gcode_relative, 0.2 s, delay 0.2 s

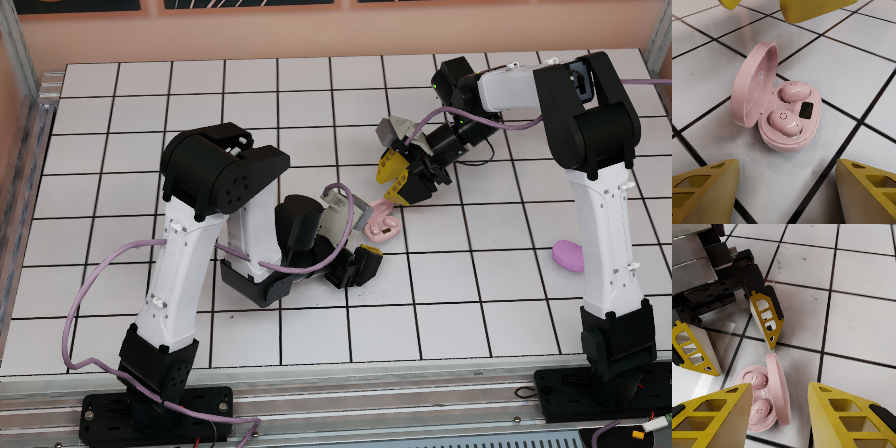R 348 -37 81, -18 80 -57, 98 21 0, 35. L 291 11 14, 58 -69 -44, -77 -64 0, 53. Camera -672 116 1124, 67 -5 -74, -7 -100 0

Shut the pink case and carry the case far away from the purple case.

T1 G91 G1 X-1.9 Y-0.7 Z-5.6 A0.0 B0.0 C0.0 S35.8
T2 G91 G1 X3.4 Y-3.9 Z-1.0 A0.0 B0.0 C0.0 S53.8
